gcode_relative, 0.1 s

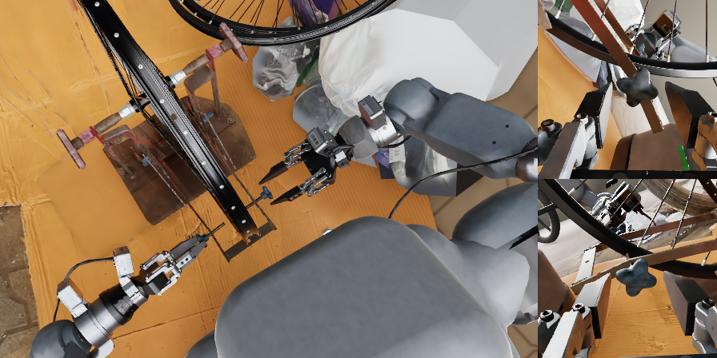R 249 -61 209, -1 99 -13, 96 -3 -29, 45. L 231 97 212, 15 -99 -4, -42 -10 90, 44. Camera 98 27 1428, 14 -8 -99, -50 -87 0

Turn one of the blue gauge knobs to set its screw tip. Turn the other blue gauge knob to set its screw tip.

T1 G91 G1 X0.4 Y-0.1 Z-0.1 A-0.1 B-10.5 C1.4 S43.5
T2 G91 G1 X0.0 Y0.0 Z0.0 A-1.5 B10.5 C0.2 S42.0
